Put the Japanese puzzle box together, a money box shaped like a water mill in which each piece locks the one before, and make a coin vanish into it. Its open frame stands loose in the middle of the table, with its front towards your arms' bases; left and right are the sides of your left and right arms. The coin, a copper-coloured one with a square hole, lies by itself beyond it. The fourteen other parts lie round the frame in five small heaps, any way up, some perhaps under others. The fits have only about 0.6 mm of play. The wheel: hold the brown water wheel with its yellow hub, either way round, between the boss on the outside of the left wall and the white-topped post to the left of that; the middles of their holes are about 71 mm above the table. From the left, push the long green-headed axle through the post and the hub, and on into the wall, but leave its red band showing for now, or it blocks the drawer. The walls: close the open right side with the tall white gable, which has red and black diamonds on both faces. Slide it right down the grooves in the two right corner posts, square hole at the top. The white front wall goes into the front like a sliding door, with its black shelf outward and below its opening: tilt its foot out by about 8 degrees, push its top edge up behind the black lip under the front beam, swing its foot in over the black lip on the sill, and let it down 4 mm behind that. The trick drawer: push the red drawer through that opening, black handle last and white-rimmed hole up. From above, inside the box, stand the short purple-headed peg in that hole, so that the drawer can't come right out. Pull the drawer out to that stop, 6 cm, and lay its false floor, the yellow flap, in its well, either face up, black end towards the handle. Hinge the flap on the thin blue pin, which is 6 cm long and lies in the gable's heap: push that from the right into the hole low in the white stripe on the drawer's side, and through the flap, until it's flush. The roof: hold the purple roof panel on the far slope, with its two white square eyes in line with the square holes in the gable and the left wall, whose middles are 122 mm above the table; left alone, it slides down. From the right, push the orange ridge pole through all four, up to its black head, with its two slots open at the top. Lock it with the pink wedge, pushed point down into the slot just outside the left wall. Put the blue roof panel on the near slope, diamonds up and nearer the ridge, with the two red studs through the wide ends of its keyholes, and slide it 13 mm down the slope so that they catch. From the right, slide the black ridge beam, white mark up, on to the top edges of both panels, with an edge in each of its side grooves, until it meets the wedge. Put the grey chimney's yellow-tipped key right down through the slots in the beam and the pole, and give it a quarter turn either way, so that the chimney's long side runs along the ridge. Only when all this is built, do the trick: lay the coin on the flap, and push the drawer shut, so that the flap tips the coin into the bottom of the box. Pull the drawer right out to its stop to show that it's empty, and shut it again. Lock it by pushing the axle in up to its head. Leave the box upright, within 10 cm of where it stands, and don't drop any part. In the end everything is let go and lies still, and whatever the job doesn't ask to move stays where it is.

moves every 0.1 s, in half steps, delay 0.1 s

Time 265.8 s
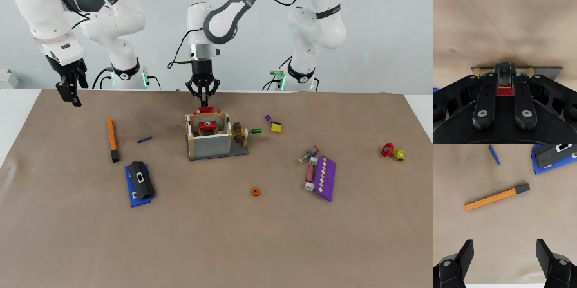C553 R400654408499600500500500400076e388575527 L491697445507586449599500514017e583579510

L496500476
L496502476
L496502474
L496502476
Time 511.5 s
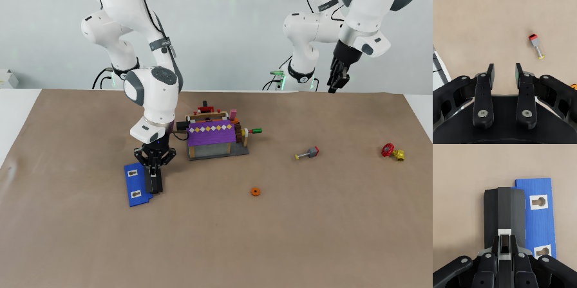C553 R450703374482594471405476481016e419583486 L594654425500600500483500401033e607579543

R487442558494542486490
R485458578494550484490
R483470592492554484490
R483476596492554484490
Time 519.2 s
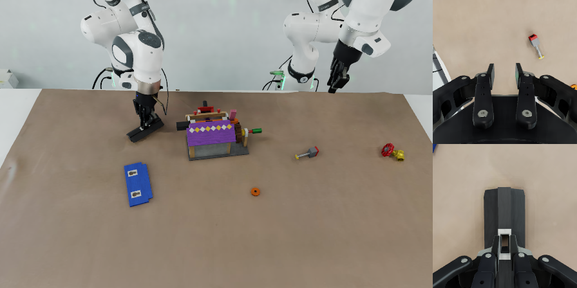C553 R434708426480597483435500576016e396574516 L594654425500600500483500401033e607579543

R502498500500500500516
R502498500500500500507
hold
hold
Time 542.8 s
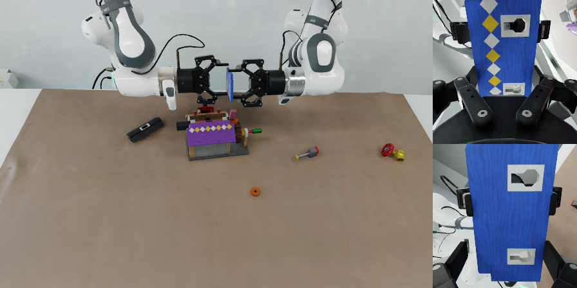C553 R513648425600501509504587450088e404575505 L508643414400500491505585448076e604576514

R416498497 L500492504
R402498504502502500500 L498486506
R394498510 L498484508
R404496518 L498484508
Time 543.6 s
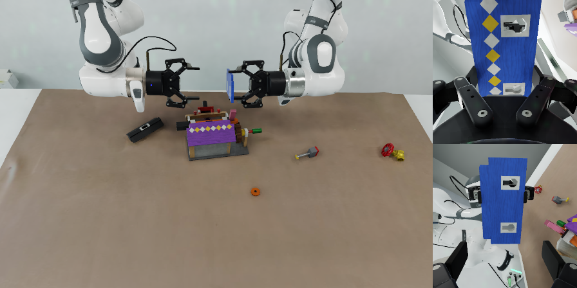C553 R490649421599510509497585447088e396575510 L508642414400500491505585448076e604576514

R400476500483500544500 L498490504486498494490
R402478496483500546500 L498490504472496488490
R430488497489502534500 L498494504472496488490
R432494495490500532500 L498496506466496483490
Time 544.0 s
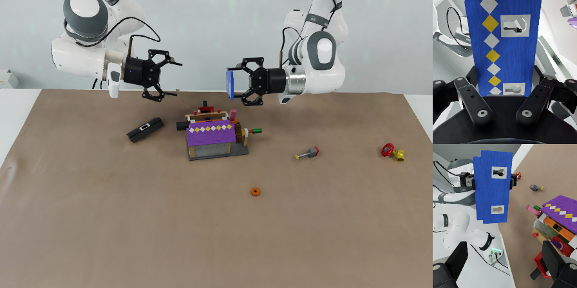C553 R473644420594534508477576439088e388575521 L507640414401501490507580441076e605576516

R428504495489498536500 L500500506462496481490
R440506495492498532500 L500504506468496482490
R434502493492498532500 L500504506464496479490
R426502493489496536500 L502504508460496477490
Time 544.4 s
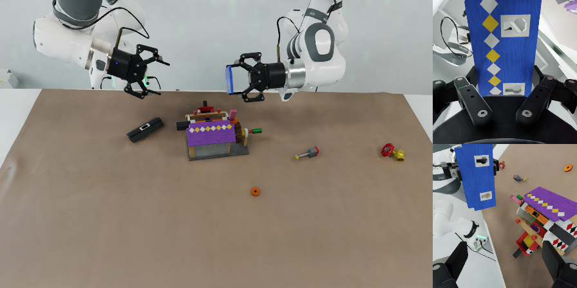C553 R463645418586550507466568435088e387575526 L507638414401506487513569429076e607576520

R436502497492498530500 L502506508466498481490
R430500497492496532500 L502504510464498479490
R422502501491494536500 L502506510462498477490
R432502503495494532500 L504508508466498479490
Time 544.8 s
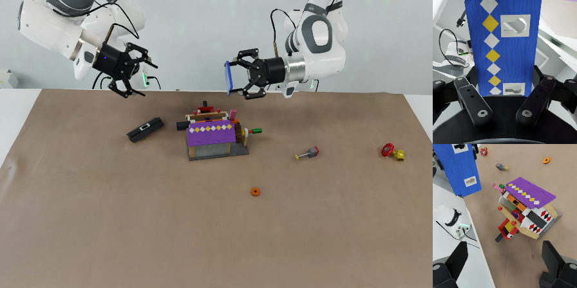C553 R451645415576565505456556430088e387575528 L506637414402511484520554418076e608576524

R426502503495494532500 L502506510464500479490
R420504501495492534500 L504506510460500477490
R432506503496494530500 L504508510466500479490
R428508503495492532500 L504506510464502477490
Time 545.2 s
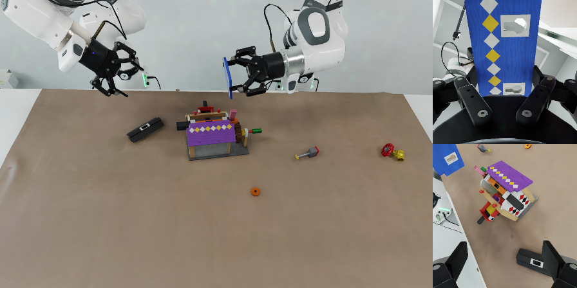C553 R440645413564577503450545426088e387576529 L505636415403517481524537410076e608576527

R420512503495490536500 L504506510462502475490
R432510505497492532500 L504508508466502477490
R428510503497492534500 L504506506464502475490
R422516501497490538500 L502506506460504473490
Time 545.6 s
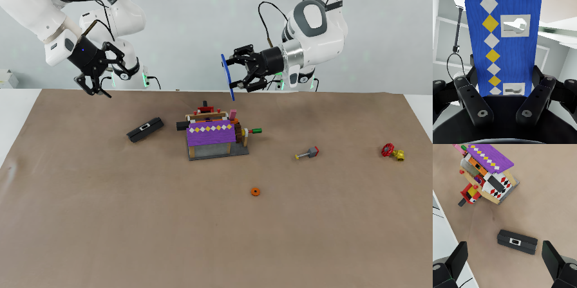C553 R428646411550587502446532422088e388575529 L505635416405522478526520406076e609576530

R436516503499492532500 L504506504466502477490
R430518501499492534500 L502504504464504477490
R422522497499490540500 L502504504460504473490
R438520499501492532500 L504506502468504478490
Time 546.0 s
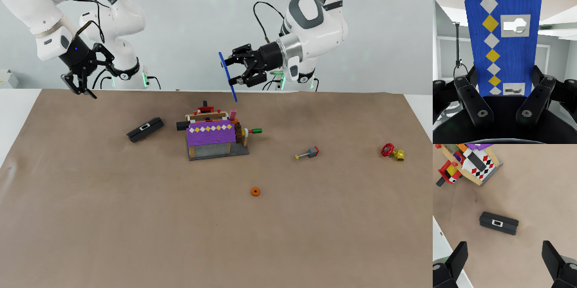C553 R417648410533594500445519419088e389575530 L505635417407528475526500403076e610577533

R440524497501492532500 L502504502468504478490
R440526497501492534500 L502504500466506475490
R442528495503492532500 L502504498468506478490
R448530493504492530500 L502502498470506478490
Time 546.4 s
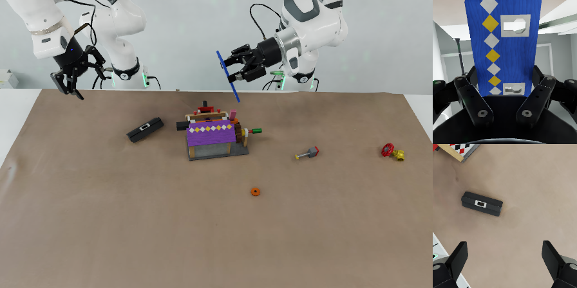C553 R408649410517598499446509416088e390575530 L504635418410533473522483404076e610577535

R456530491504494526500 L502502496472506480490
R460530491504494524500 L502502494474504482490
R468528492502494522500 L502502494478504484490
R472526492502496518500 L502504494480504486490
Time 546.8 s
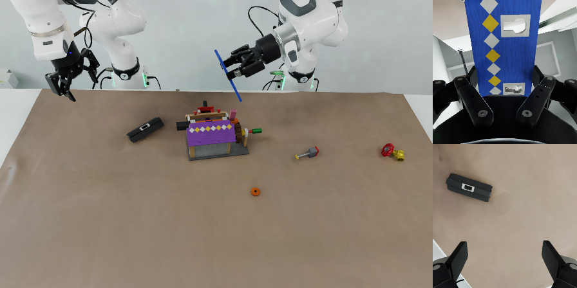C553 R402651409506600499448502414088e391575529 L504635418412537471518471406076e610577536

R480522494502498514500 L504504494484502488490
R486522498502498510500 L502504494476506482490
R490520500504500506500 L502502496466508473490
R492520500504500506500 L500502496459512467490
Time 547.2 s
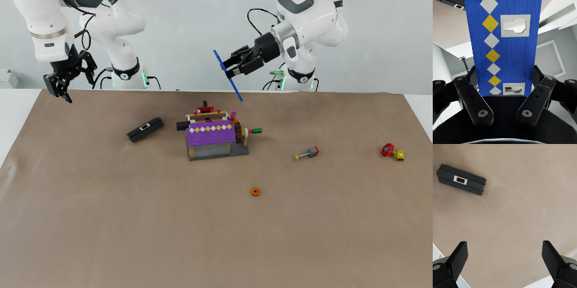C553 R400652408502600499449500414088e391575528 L504635419413540470513460409076e610577537

R494520500 L500500496455512465490
R494520500 L500500496455514463490
R496518500 L500502496455514463490
R498514500 L502504496457516463490
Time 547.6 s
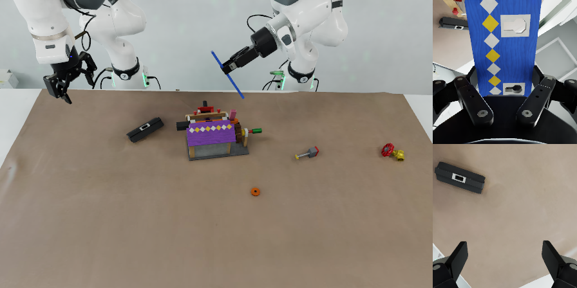C553 R400653408500600500449500414088e392575528 L503635420419547466499441419076e609578539

R498508500 L502506494457518461490
L504506492468512472490
L506504490480508484490
R500496502 L506502488488504490490
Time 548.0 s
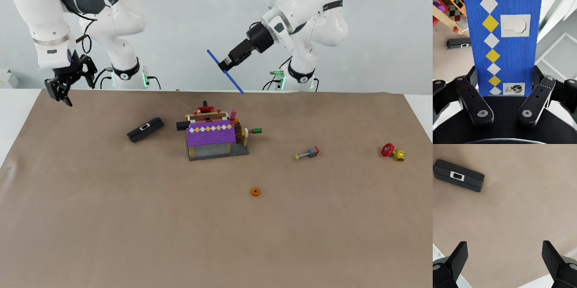C553 R399655408499600501449500414088e392575526 L502635420423552464485430430076e608578540

R500496504 L508504488492502492490
R500496504 L508504488494500494490
R500496504 L506502490496500494490
R502496504 L504502492
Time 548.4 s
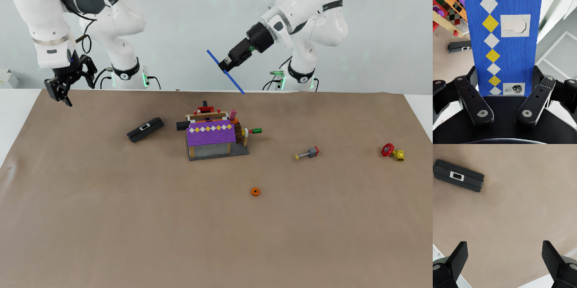C553 R399655408499600501449500414088e392575526 L503635420424553463483429432076e608578541

R502496504 L502502494
R502496504
R502496504
R502496504
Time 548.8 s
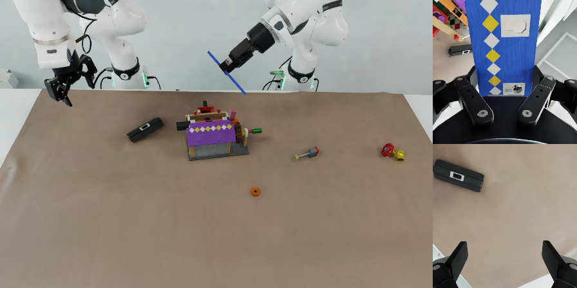C553 R399655408499600501449500414088e392575527 L504635419425554462482428433076e607578541

R502498504
hold
R500502504
R500504504
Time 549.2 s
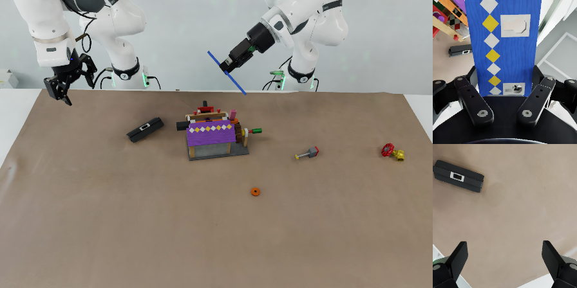C553 R400654408499600500449500414088e392575527 L503635419425554462482428433076e607578541

R500504502
hold
hold
L498502500488506490490
L496504502478512480490
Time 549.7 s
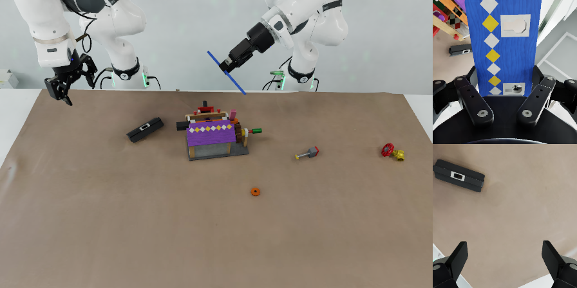C553 R400654408499600500449500414088e392575527 L503635419425554463481428433076e607578541

L494504502468518472490
L496504500463520467490
L498506500461522465490
L500506500461522463490
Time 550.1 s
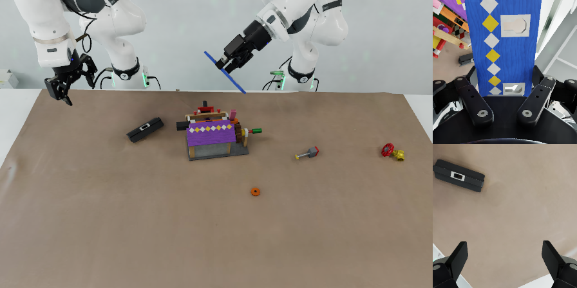C553 R400654408499600500449500414088e392575527 L502636420430560462463424447076e606578542

L500506500461522463490
L500506500461524463490
L500506500461526461490
L500506500463526461490
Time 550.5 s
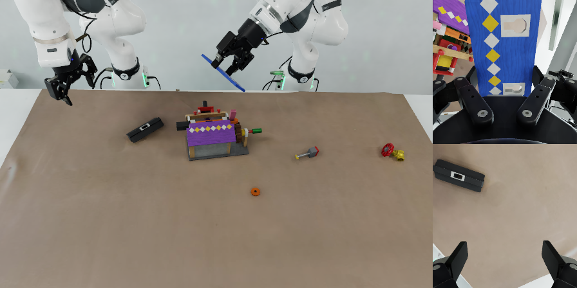C553 R400654408499600500449500414088e392575527 L501639421438566459443425466076e604578543

L500506500465528461490
L500506502465528461490
L500506504467530461490
L500508504469532462490
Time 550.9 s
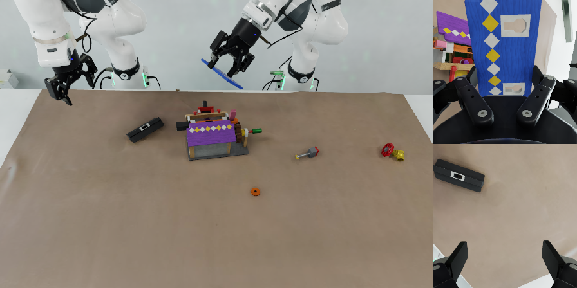C553 R399654408499600500449500414088e392575527 L501640421445571456427433483076e601579544

L500508504469532462490
L500510506471534460490
L500512506473534460490
L500512506475534458490
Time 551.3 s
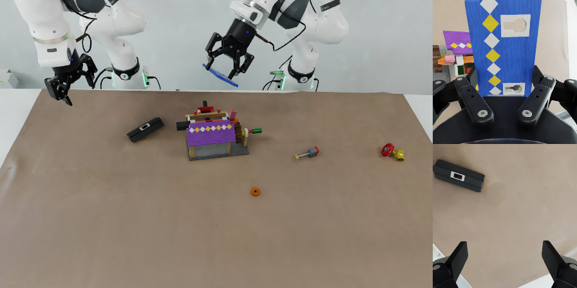C553 R399654408499600500449500414088e392575527 L500643422454575453413451506076e599579545

L498512506477536458490
L498512506477536458490
L496514504479536458490
L494516504479538458490
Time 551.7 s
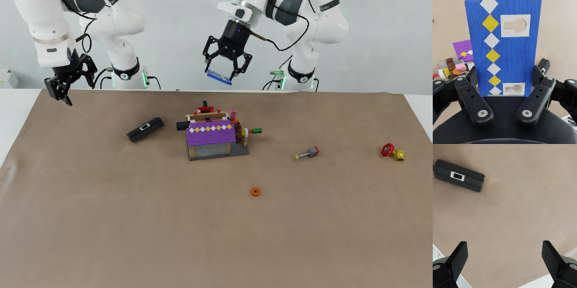C553 R399654408499600500449500414088e392575527 L501646423464579451407473525076e596579545

L494518504481538458490
L492520504483540458490
L490522502487540458490
L488524502487540458490
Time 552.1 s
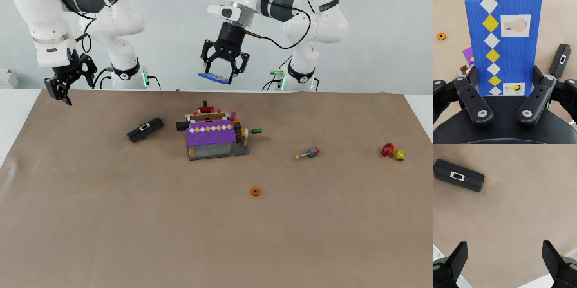C553 R399654408499600500449500414088e392575527 L501650424473582449409497542076e594580545

L486526500489540458490
L484526500491540458490
L484528502493542458490
L484528502495542458490
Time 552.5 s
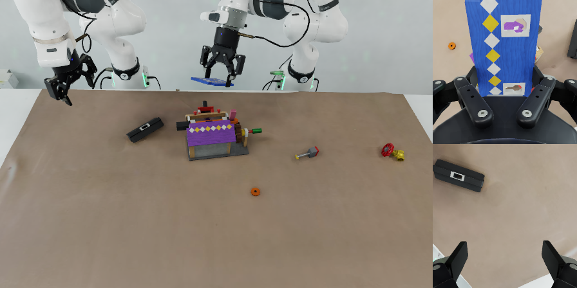C553 R399654408499600500449500414088e392575527 L501654425483584448420519557076e591579543

L484532502495542458490
L484532502497542458490
L482536504499544458490
L482536504501544458490
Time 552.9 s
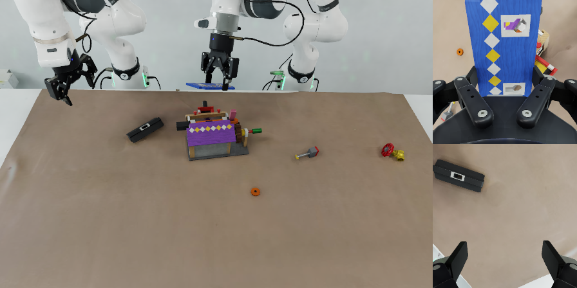C553 R400654408499600500449500414088e392575527 L501660425493585448437537569076e589579539

L482538504501544458490
L482540504503544458490
L482542506505544458490
L482544506507544458490
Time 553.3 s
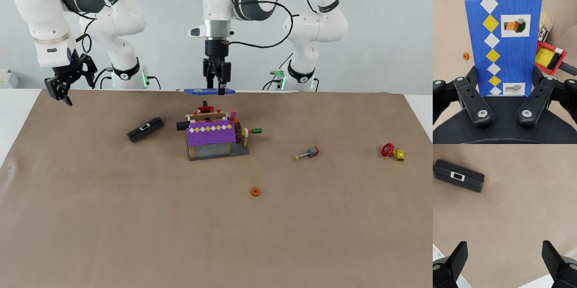C553 R400654408499600500449500414088e392575527 L501665425502585448461549578076e587578533

L482546502507538464490
L480546498508532472490
L482542496508526478490
L484536494508520486490
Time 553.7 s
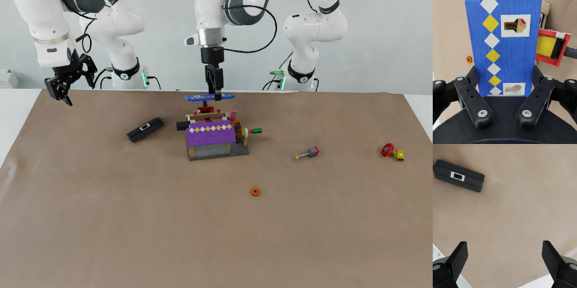C553 R400654408499600500449500414088e392575527 L501672425509585448481553583076e586578525

L484530494506514492490
L486524494506512496490
L486522496504510498490
L486520498504508498490
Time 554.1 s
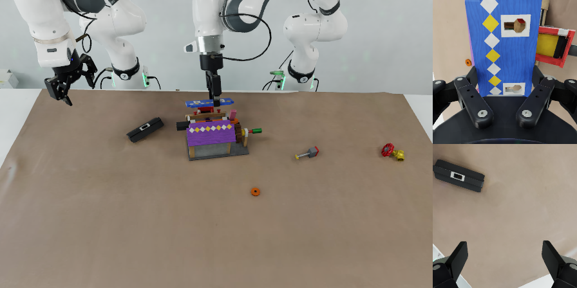C553 R400654408499600500449500414088e392575527 L501675423510586449485552584076e586577520

L484522498502508500490
L482518502502506500490
L482514504504506502490
L480510508504506502490
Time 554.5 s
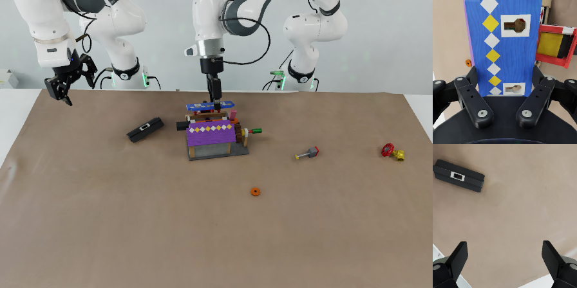C553 R399654408499600500449500414088e392575527 L501677422511585449486552584076e586577517

L482508508502506502490
L482506508502506502490
L482506508502506502490
L484506508
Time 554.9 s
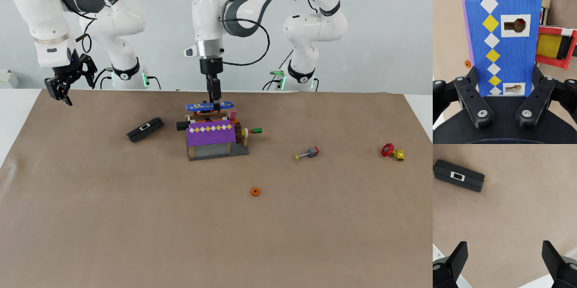C553 R399654408499600500449500414088e392575527 L500677422510586449487552585076e586578516

L490506504
L494504502
hold
hold
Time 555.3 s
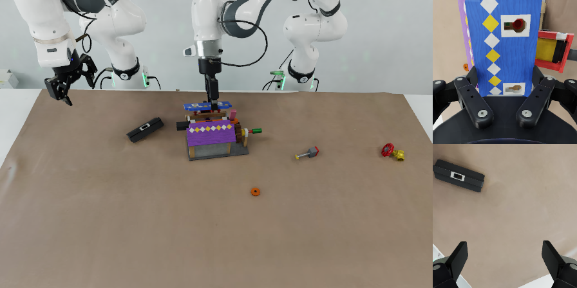C553 R399654408499600500449500414088e392575527 L499678422508586450487551585076e586578516

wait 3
L500502498
L500506494502500496490
L500506496
L500506498
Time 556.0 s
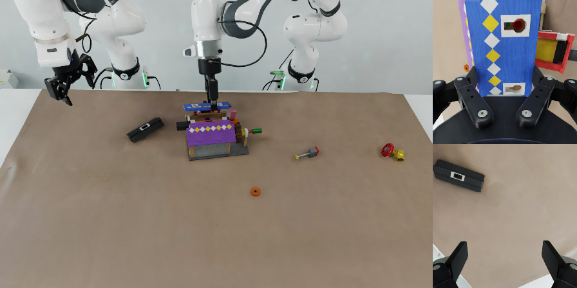C553 R399654408499600500449500414088e392575527 L499678422508586450489551585076e586578515

L502506500
L502502500
L504500500
hold
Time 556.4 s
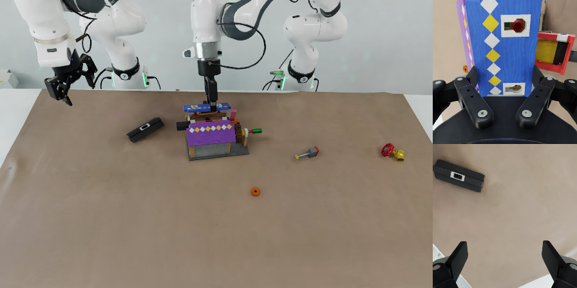C553 R399654408499600500449500414088e392575527 L498679422509587451489550586076e586578513

L502504498
L502510496
L502510496
L502508498
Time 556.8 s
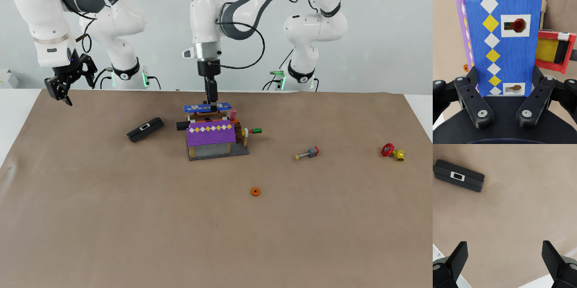C553 R399654408499600500449500414088e392575527 L499679421510586451489550586076e586578512

L502506498
hold
L500504496
L500508494
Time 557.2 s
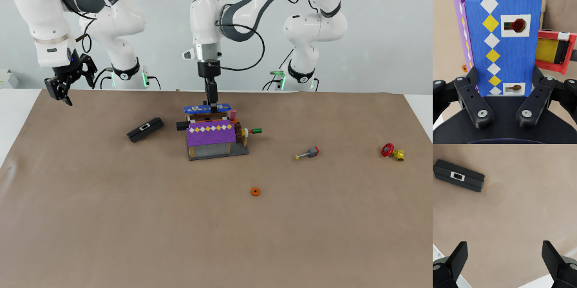C553 R399654408499600500449500414088e392575527 L499680421510587451489550586076e586578511

L500510494
L500508496
L500506498
hold
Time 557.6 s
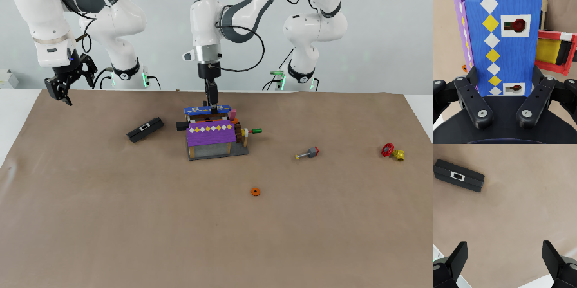C553 R399654408499600500449500414088e392575527 L499681420510587451489550586076e586578510

hold
L498504498498498504490
L498508496
L498510496
